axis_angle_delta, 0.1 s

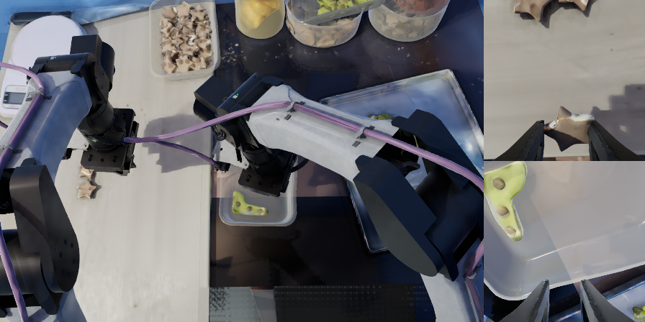R 308 -37 76, 2 -16 -99, 87 -48 9, 22. L 376 213 92, -4 0 -100, 97 -24 -4, 31. Camera -1 8 860, 41 1 -91, -14 -99 -8

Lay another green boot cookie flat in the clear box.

right position: 1.5 -4.2 2.0; rotation: 0.63 0.43 -0.64 3.9; gripper: 2.7
left position: -1.1 -3.9 1.6; rotation: -0.06 -0.21 -0.98 7.0; gripper: 2.9
